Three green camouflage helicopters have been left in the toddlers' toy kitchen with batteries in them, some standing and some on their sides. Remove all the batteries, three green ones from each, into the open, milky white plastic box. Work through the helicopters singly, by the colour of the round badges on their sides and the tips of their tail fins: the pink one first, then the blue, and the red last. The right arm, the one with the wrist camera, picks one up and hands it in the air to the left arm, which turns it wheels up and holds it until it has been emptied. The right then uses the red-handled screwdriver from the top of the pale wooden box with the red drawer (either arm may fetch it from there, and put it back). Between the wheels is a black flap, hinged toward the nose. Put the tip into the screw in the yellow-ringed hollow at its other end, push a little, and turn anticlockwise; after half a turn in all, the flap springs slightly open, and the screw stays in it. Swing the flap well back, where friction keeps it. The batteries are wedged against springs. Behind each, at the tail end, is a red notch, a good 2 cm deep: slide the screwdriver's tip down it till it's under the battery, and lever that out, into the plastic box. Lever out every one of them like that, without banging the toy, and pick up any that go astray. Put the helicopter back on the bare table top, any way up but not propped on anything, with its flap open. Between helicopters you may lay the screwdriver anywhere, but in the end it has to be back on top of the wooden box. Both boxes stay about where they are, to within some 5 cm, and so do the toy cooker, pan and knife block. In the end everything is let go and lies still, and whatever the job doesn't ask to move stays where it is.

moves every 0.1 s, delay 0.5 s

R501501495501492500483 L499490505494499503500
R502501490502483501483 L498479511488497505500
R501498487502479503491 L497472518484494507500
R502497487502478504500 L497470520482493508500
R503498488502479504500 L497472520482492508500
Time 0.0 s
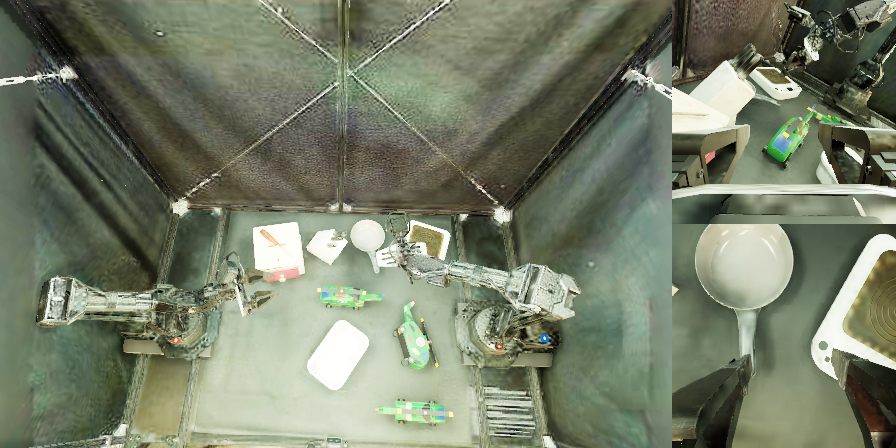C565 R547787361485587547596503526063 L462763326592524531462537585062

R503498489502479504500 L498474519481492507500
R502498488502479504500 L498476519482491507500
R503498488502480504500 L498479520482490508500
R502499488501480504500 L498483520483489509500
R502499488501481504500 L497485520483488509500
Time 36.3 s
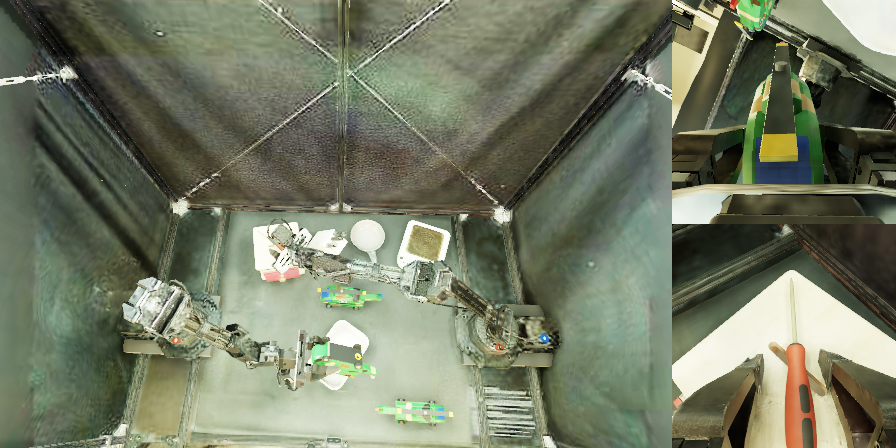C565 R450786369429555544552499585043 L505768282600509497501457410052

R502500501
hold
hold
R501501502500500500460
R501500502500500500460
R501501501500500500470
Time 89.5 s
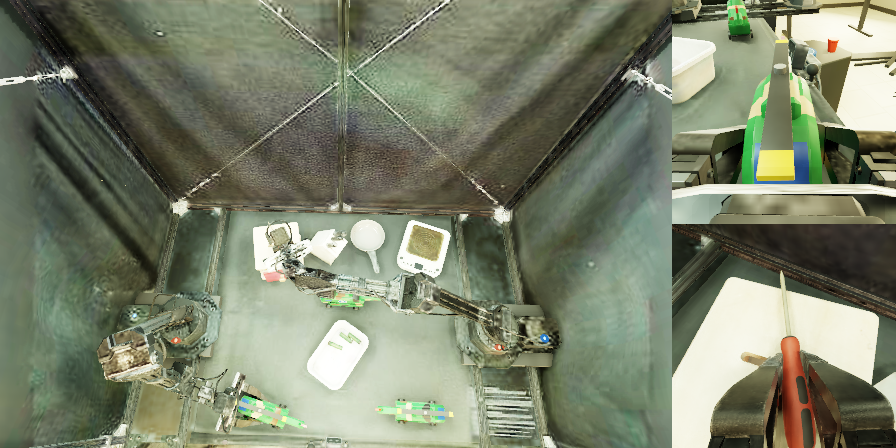C565 R455786371457556571585498553014 L451803241588538473530499595052

R499496496 L500502502
R499497496 L500502502
R499496496 L500502503
R498496496 L500502502
R498496497 L500502502
R499498498 L500502503
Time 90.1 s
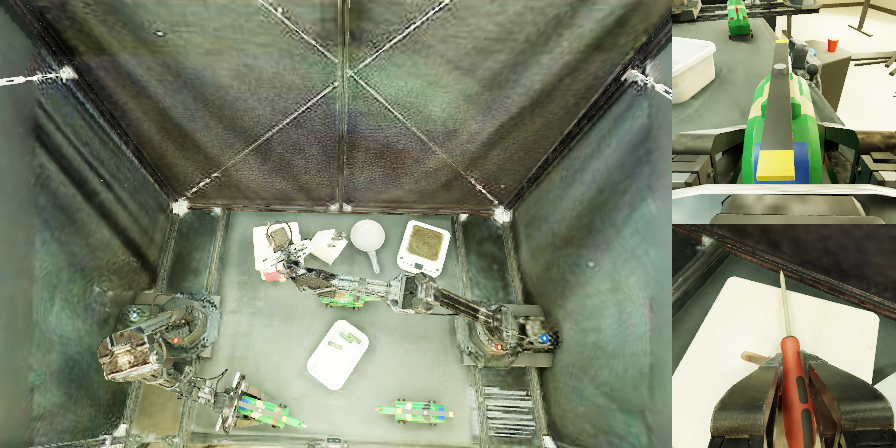C565 R455786371456555571584498554014 L451803241588538473530499595052

R499498498 L500502502
R499497499 L500502502
R499497499 L500502502
L500502502
R500497501 L500502503
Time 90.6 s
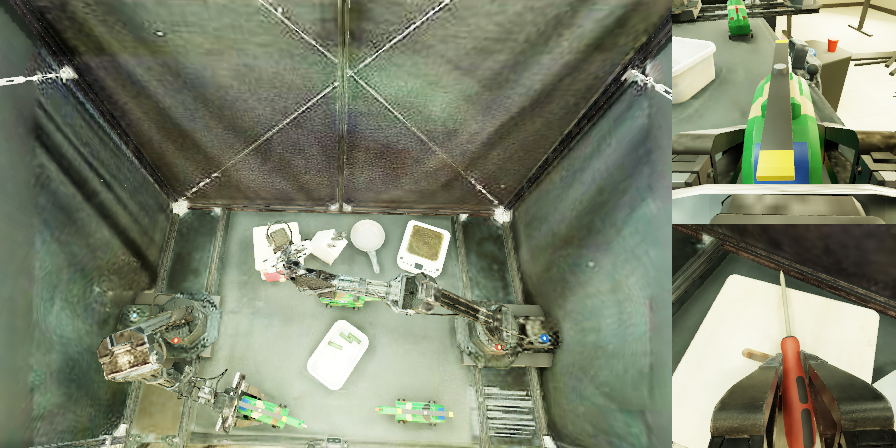C565 R455786370456556571584498554014 L451803241588539473530499595052

R501499503 L500502502
R501497503 L500502502
R501498503 L500502501
R501499503 L500502502
R501499503500500500527 L500502502500499501514
R501499503500500500527 L500502502501499501511
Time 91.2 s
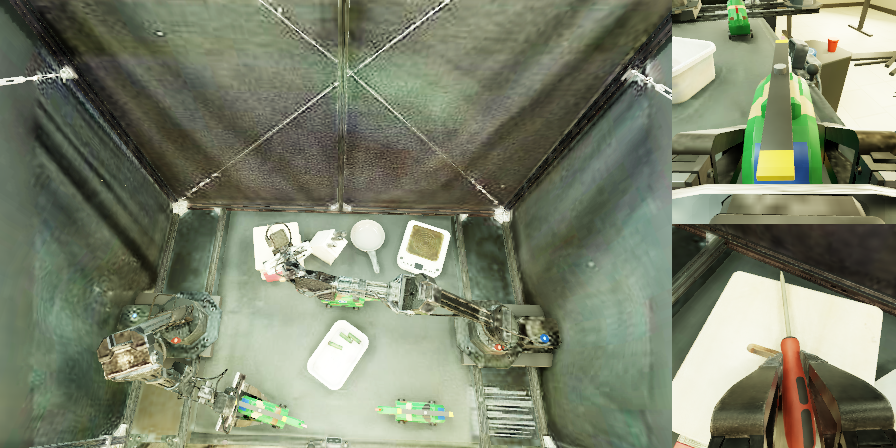C565 R455786369456556570584498554014 L451803241588539473530499595052

R501499502500501500521 L500502502500499501510
R500498502 L502496497
R500500502 L502495496
R500498502 L502496497
R499499502 L502496498
R501487500 L490490501
R502476497 L478484504
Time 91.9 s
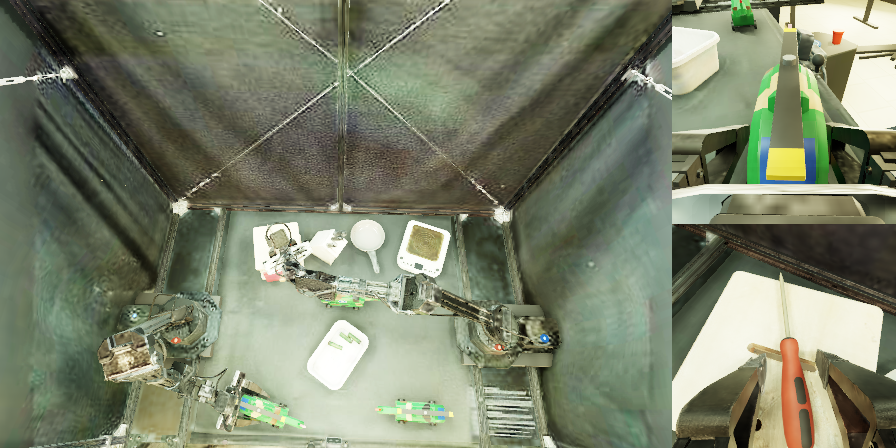C565 R455786369456556570584498554039 L451805243587542475529498596062

R510461490499496499500 L473475504
R517444486498493500500 L474469504
R526453482497489500500 L482467505
R533472479496485499500 L487467504
R529488484496487498500 L492475502
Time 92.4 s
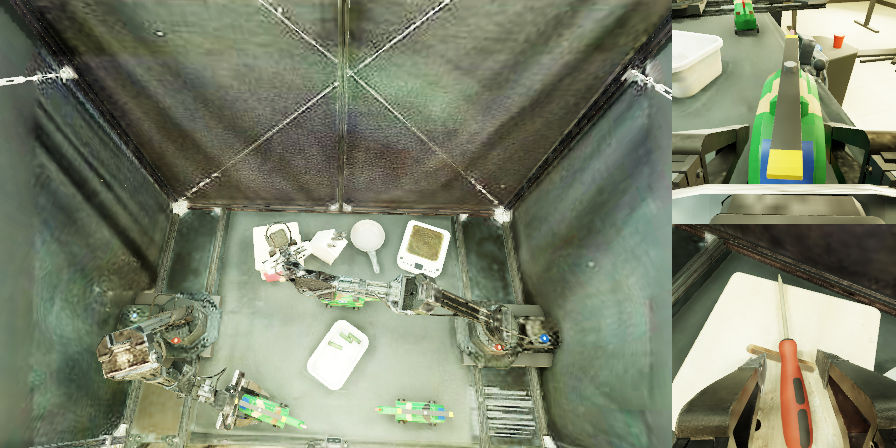C565 R455785369457557570584497554039 L450802244588540475528499596062

R531494486496487498506 L494475505499499499500
R536500488495486496506 L495471509500499497500
R530499491496489497500 L496476508
R528502492495490498500 L506481514499497496500
R529506489495489497500 L514483521499495493500
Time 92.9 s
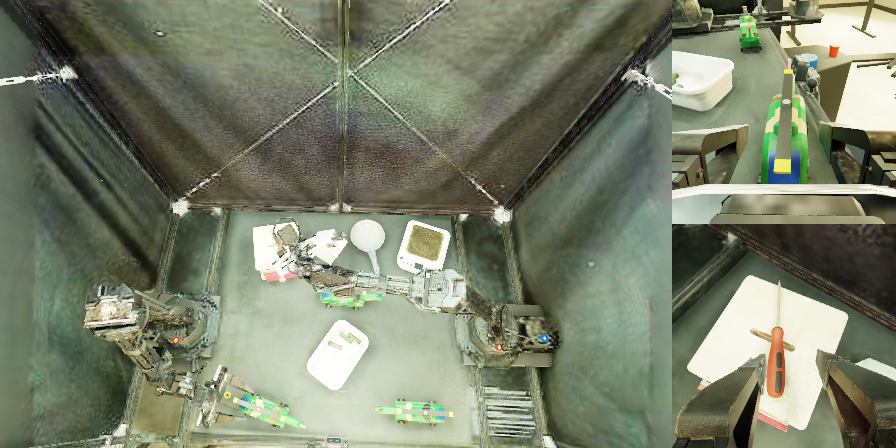C565 R464770362448560561575498566039 L442788246589539475528498596062

R531507488495488497500 L520481527500494491500
R531508489495489498500 L527484523500495492500
R530510488494489498500 L532488519500496493500
R530511488494489497500 L536490517500496494500
R523509492495493498500 L526494510500498496500
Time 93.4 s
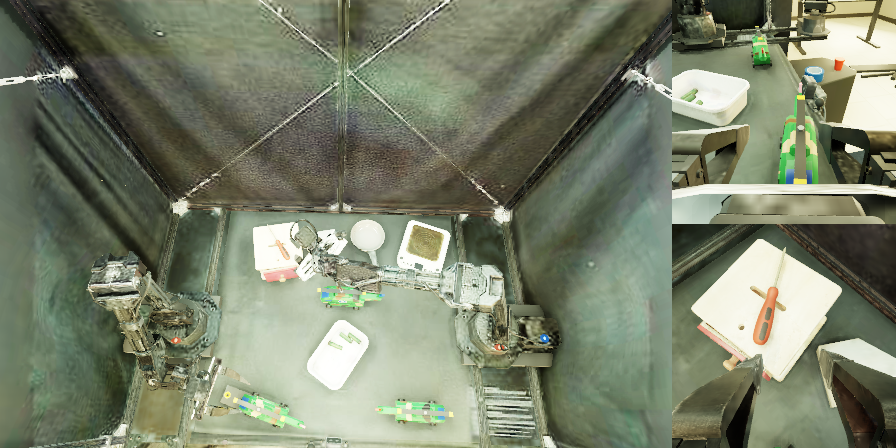C565 R476768356441566546561499580045 L442777251591535478524499597062

R522511492495494498500 L527496508501499497500
R525514490495492498500 L531495506501500497500
R528515489494490497500 L538493509500498496500
R522513493494494498500 L530493504500499497500
R522516492494494498500 L531493501500499497500
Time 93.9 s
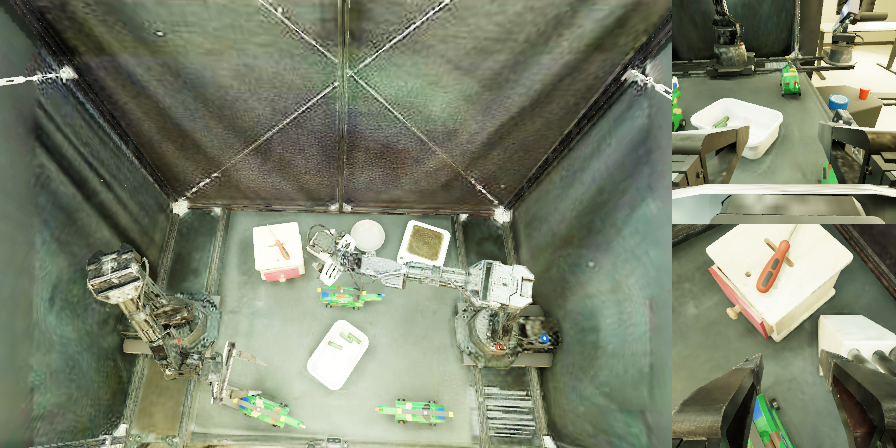C565 R488769350436570530544501590045 L456770263596524487514498599062

R525518489494492497500 L535492501499500496500
R529519488494491497500 L542491505499498496500
R523516492494494497500 L532493502500499497500
R525519491493493497500 L532493501500500497500
R529523488493490496500 L537492501499500496500
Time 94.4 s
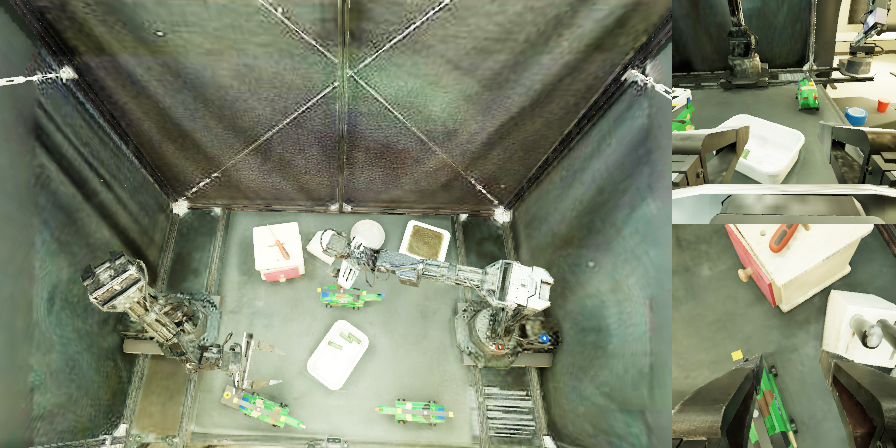C565 R497772346434573517530504595045 L469769268598519491510497599062

R531525487493490496500 L540491504499498496500
R532526486492491496500 L534492503499499497500
R531527486492491495500 L527493499
R528526487493492496500 L522494498499500498500
R522522490494494496500 L517494497
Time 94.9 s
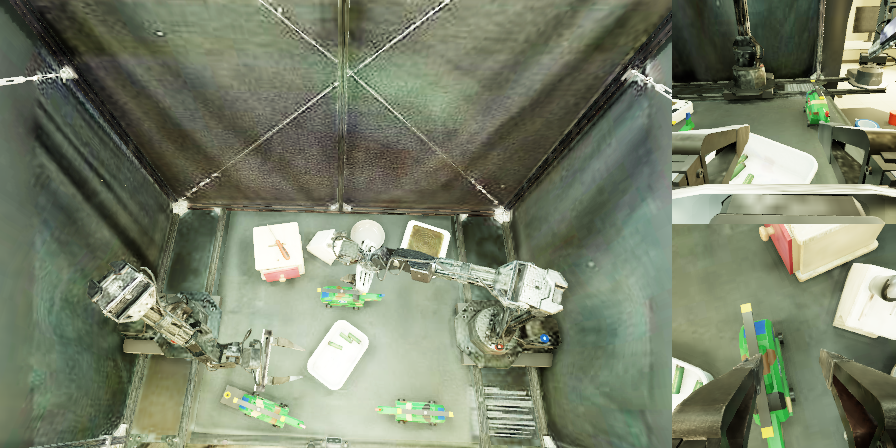C565 R507776341435576503513507599045 L483767271599515493507497600062

R518520491494496497500 L511495496
R516519492495496497500 L507495496
R515518493495497497500 L505496496
R513516495496498497500 L505496496
R511515496496499497500 L504497497
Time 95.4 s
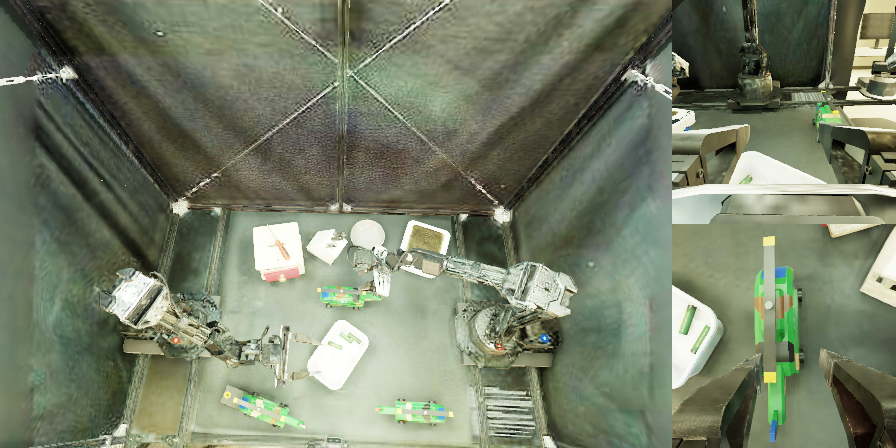C565 R519783336439578488496513599045 L494765274599513496505497600062

R511515495496499497500 L502497498
R511515495496499497500
R511515496496499497500
R509514496496499497500
R508513496496500497500
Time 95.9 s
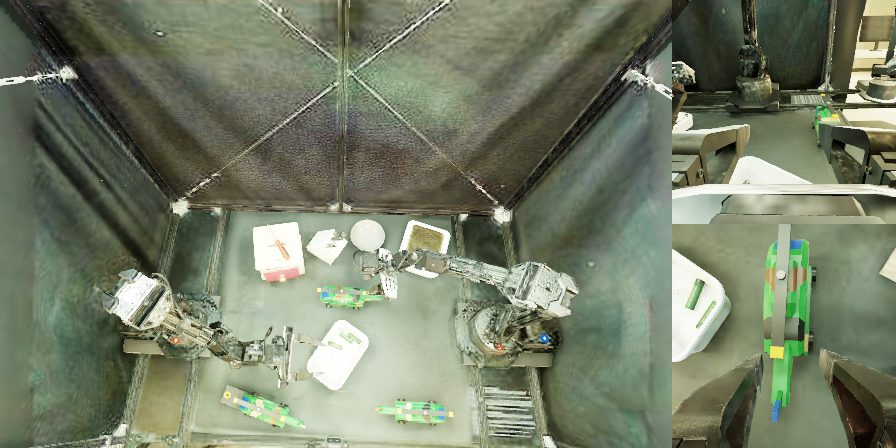C565 R523787333441579481489516598045 L496765273599512495505497600062

R506512497497501497500
R505511497497501498500
R505511498497501498500
R505511498497501498500
R505510498497501497500
